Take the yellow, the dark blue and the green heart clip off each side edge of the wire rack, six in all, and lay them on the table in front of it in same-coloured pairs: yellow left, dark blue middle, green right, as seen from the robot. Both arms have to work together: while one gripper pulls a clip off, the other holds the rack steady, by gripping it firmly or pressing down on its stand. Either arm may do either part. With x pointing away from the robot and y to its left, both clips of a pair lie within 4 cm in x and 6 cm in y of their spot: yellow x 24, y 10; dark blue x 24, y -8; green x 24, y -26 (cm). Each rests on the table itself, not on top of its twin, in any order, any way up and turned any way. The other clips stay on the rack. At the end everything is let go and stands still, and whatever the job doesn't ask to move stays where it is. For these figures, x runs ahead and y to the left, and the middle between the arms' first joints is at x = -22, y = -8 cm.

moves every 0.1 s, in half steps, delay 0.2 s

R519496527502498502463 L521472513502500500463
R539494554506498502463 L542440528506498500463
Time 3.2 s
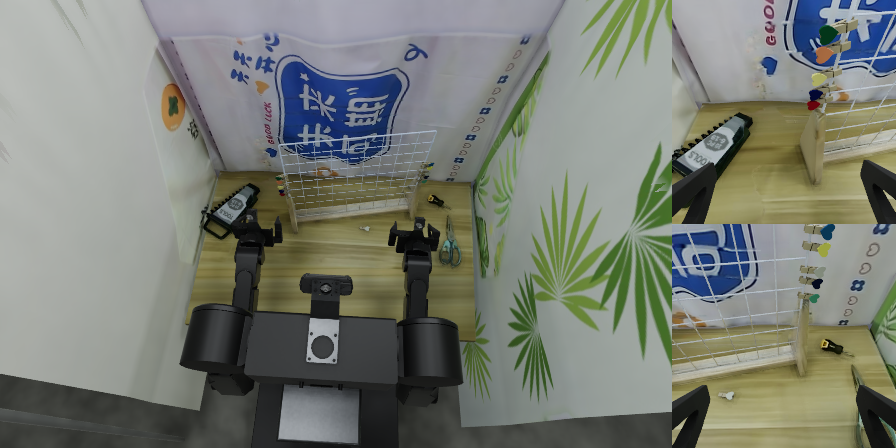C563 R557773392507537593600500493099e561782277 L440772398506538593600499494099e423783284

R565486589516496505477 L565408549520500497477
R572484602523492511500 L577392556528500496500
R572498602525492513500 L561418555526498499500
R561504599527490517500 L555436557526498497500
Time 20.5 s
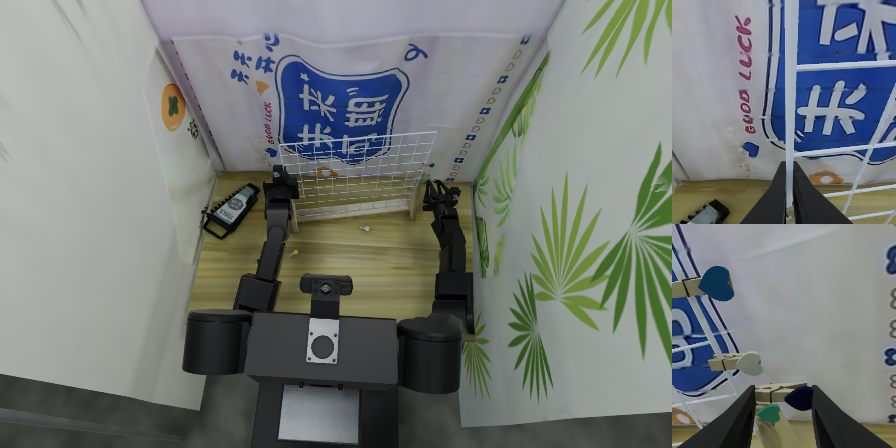C563 R579784433486501599596525513037e585767311 L457751430500514599600500500004e431778318

R361550413473484481490
R336552429473480485490
R332564431469480486490
R342576433465484484490
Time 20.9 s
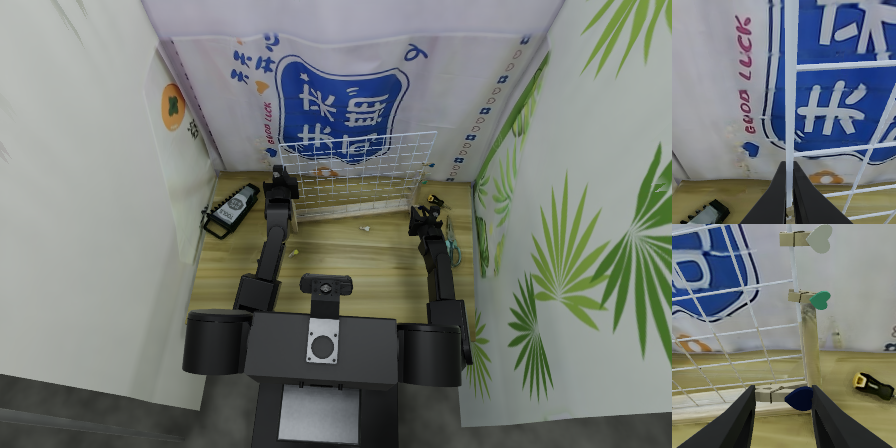C563 R560797417482525595598515515037e581774296 L457751430500514599600500500004e431778318

R346578436467484484490
R345582440467482486490
R347588442465484486490
R359594446467486486490
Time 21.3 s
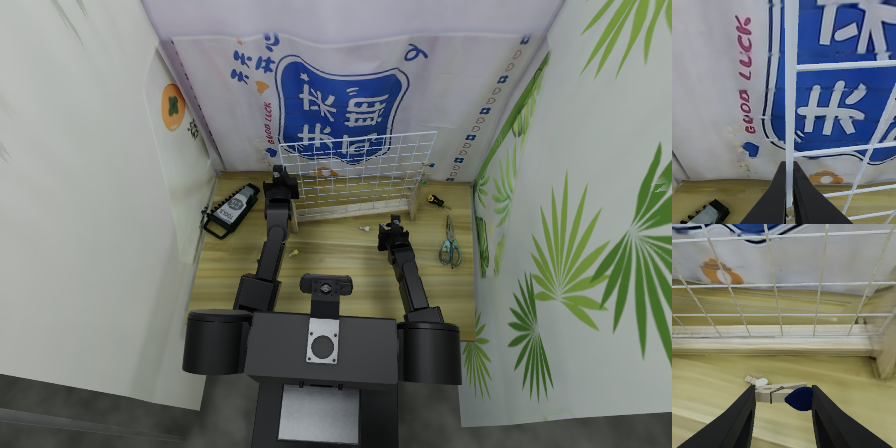C563 R534812408480551584598505520037e570779295 L457751430500514599600500500004e431778318

R369600451467486488490
R400592461473490489490
R423572478481492491490
R449552489488494493490
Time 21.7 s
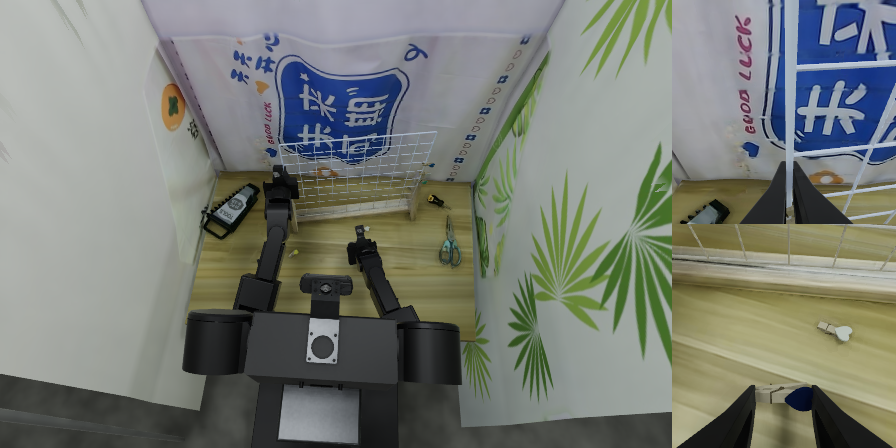C563 R512830399480569569597502526037e558781298 L457751430500514599600500500004e431778318

R462544492492494494490
R473534491496496496490
R477526491
R480514495
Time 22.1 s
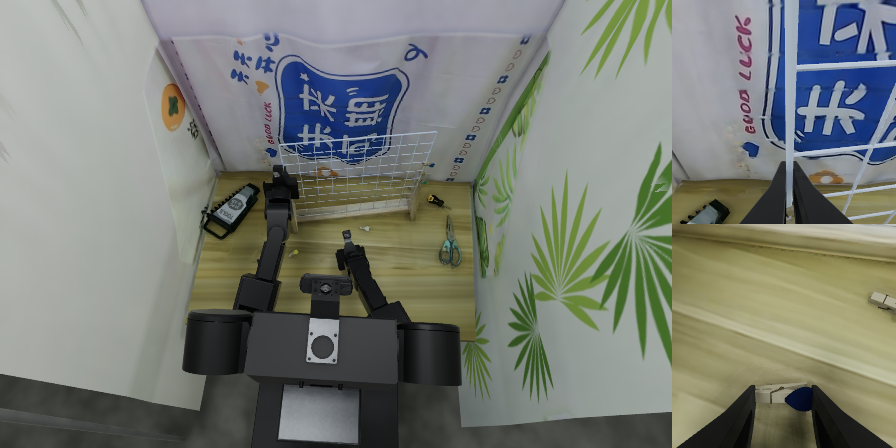C563 R507839398482574564596500527037e553782301 L457751430500514599600500500004e431778318

R480506497
R480504495
R482504493
R482504493498496498520
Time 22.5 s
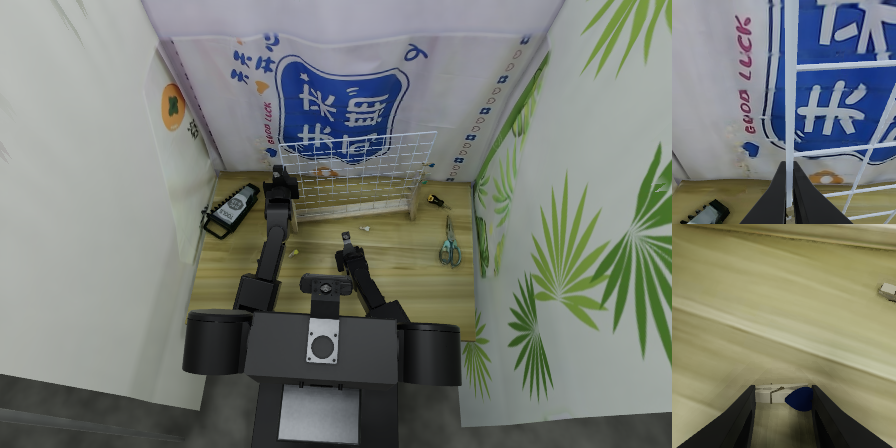C563 R507840398482574565596500527037e552781302 L457751430500514599600500500004e431778318

R482504493498496498520
R480502493500496500514
R484500497e502498506
R492500496e504498506
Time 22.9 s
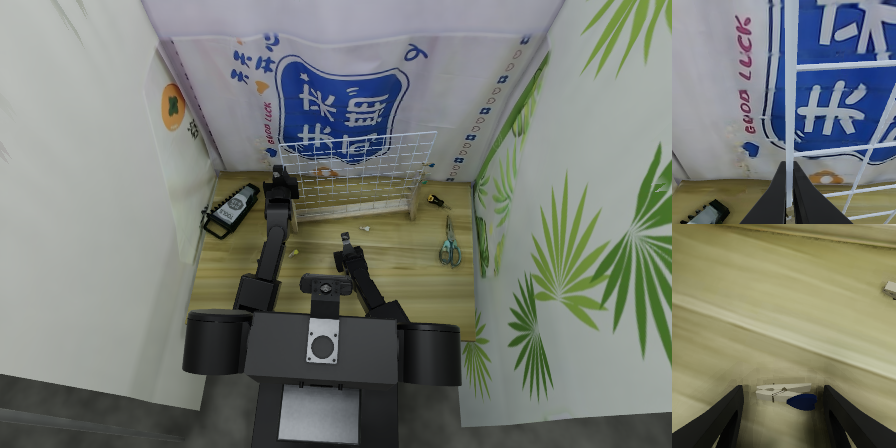C563 R505841397482574564596500528054e551781303 L457751430500514599600500500004e431778318

hold
R506498504
R506498504
R506498504
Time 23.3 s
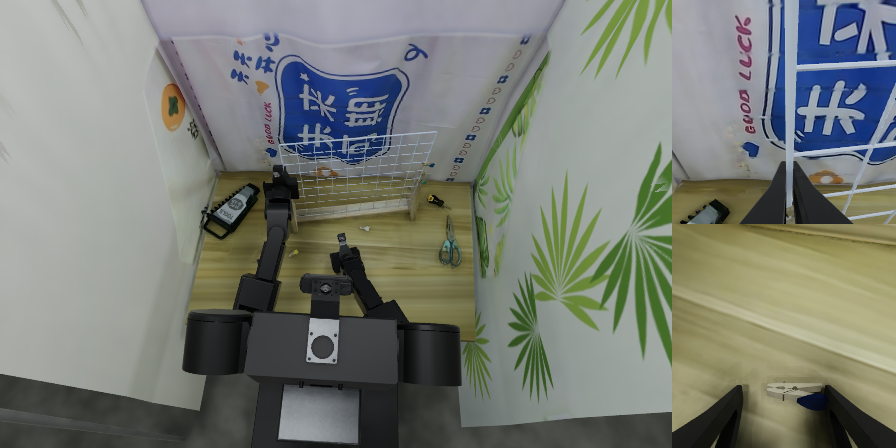C563 R503841397480574564596500529054e551781303 L457751430500514599600500500004e431778318

R506498502
R504500500
hold
hold
hold
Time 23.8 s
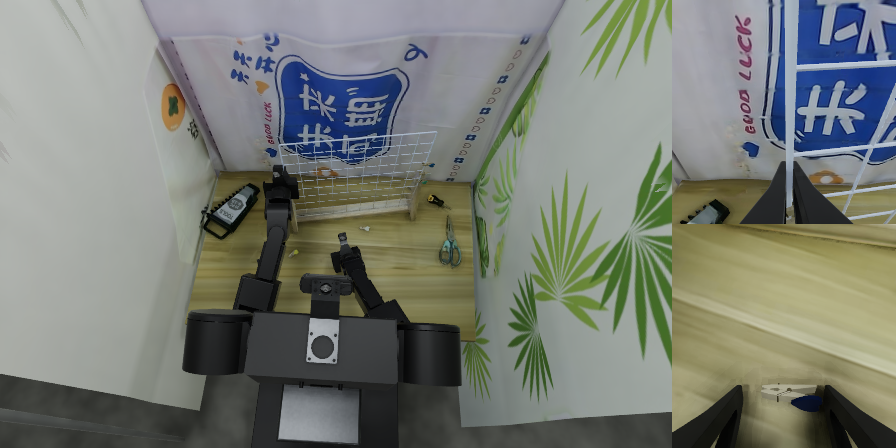C563 R504841397481574564596500529054e552781303 L457751430500514599600500500004e431778318

hold
R506478502502500500500
R512454503504500502500
R543418518519504509500
R570402526527508515500
R608406528531512516508
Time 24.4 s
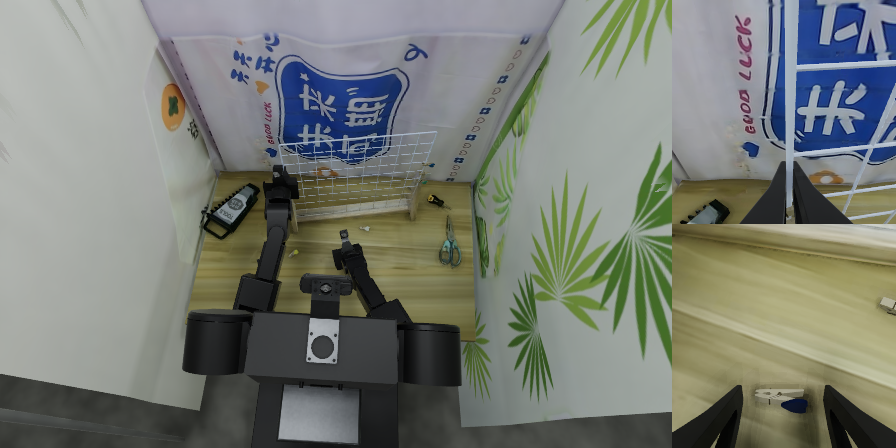C563 R506832400479571568596501529054e556781302 L457751430500514599600500500004e431778318

R624412533535514518508
R630418539537514520505
R630426541537514520500
R635436543535516518500
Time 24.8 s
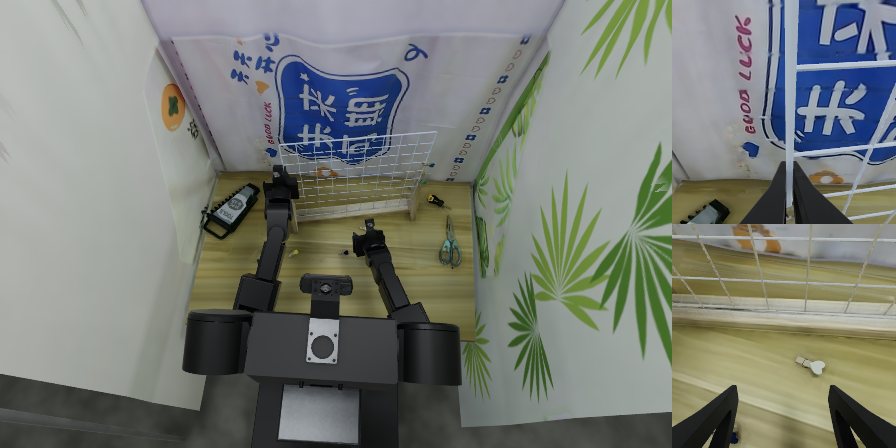C563 R527812409476547585597508523061e568779298 L457751430500514599600500500004e431778318

R637438551535516520500
R638446561533516520500
R640444572533518518500
R620458568527516515500
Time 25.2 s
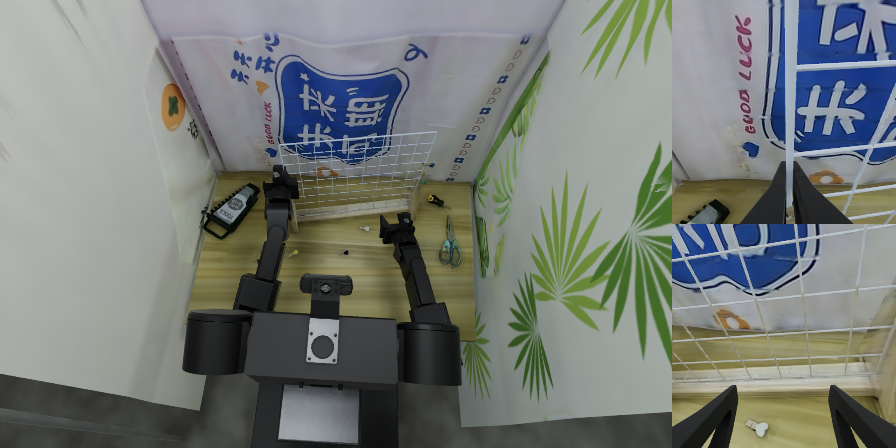C563 R551797419477517596596519520061e578775299 L457751430500514599600500500004e431778318

R597476559519512511500
R567494548511510509500
R550500543506508508500
R530502534502506504500
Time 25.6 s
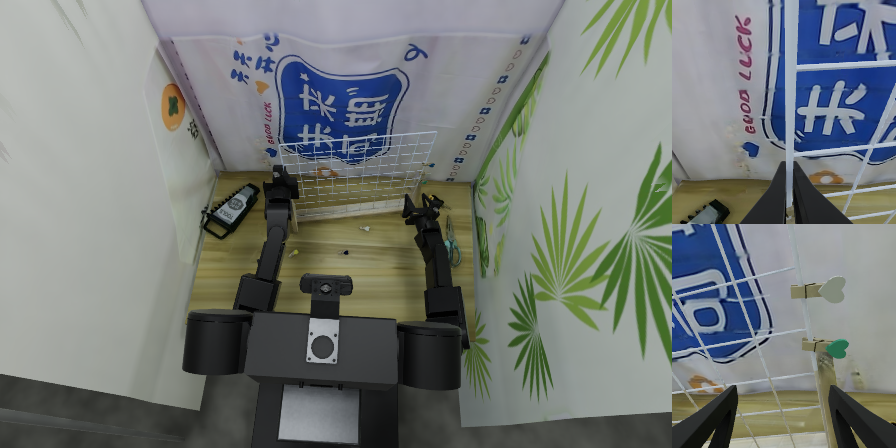C563 R568788431483498598596524517061e582770309 L457751430500514599600500500004e431778318

R520506529498506502500
R505506522
R499508518
R495506516
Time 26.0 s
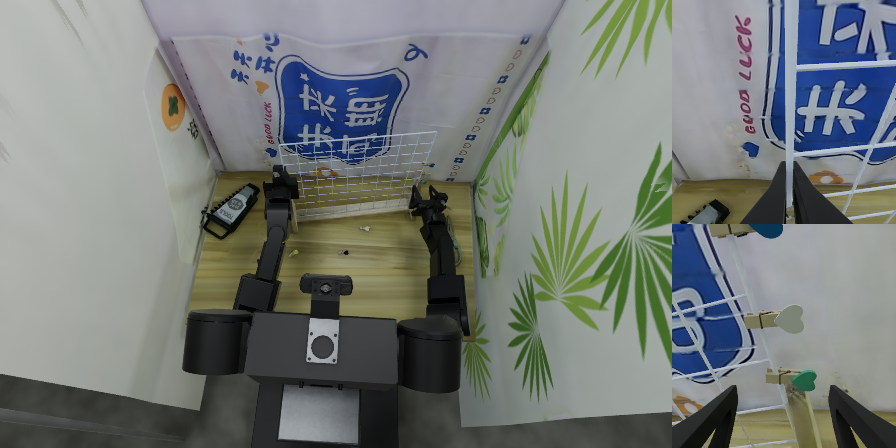C563 R573786437486495599596525515061e583767315 L457751430500514599600500500004e431778318

R489508517
R485508515
R483510513
R484510509
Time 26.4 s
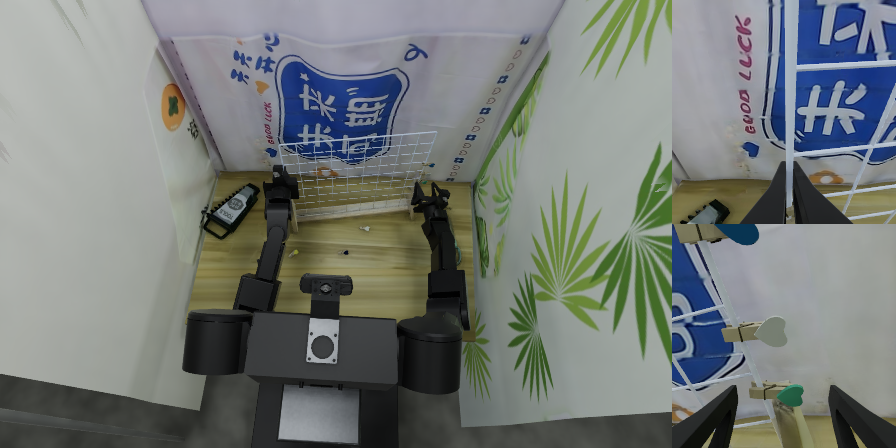C563 R574786440487495599596526514061e583765318 L457751430500514599600500500004e431778318

R484510507
R486508505
R486506503
R484506501
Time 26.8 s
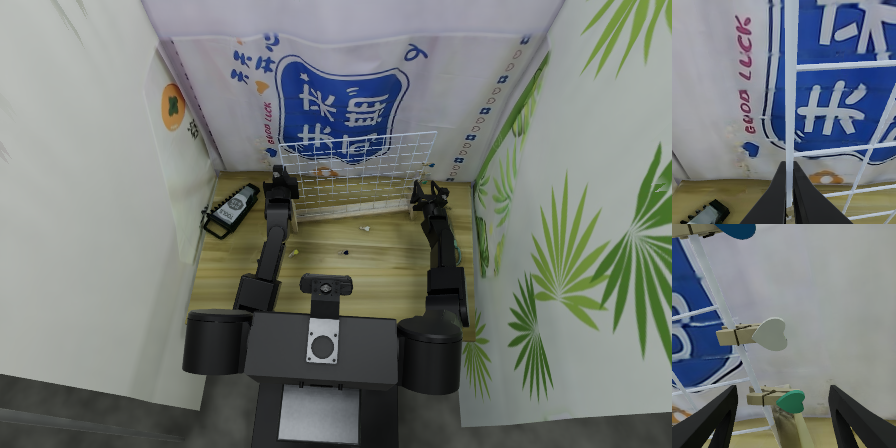C563 R574786441487495599596526514061e582765320 L457751430500514599600500500004e431778318

R484506501
R484506501
R488506501
R496504500
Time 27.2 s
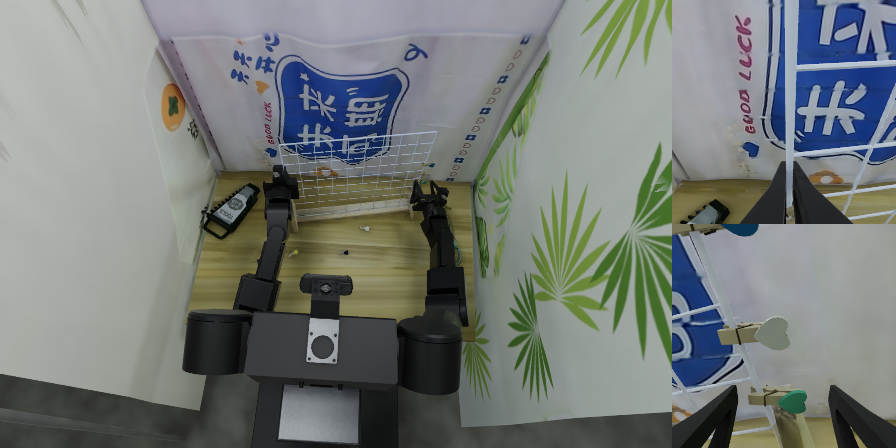C563 R573787441486495599596526514061e582765320 L457751430500514599600500500004e431778318

hold
hold
hold
R500500500500500500485
R502500500502500500485
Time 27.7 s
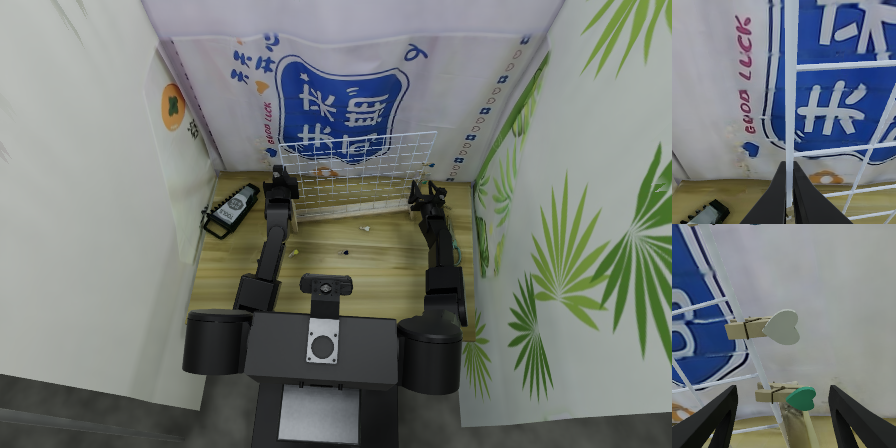C563 R572787441486496599596526514061e581765320 L457751430500514599600500500004e431778318

R502500500502500500474
R502502502500500500483
R502500500500500500492
R502500500500500500492
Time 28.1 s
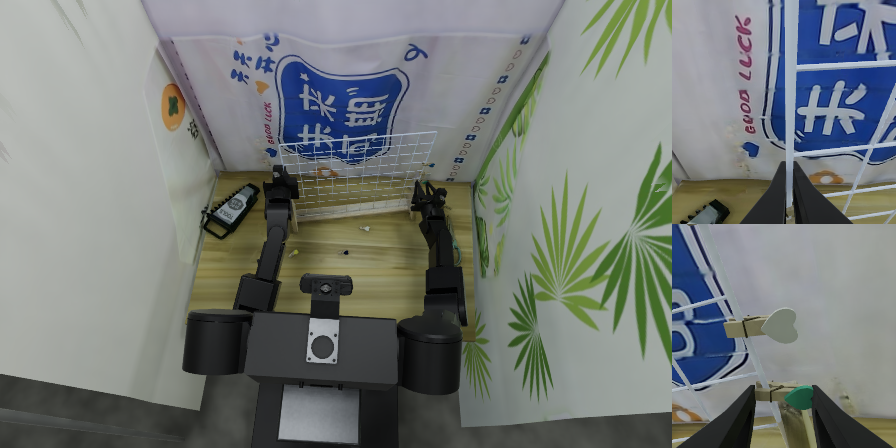C563 R572787441486495599595526515037e581765321 L457751430500514599600500500004e431778318

R512496499500500500492
R520496499
R530496496
R542496496
R552502493
R558506493
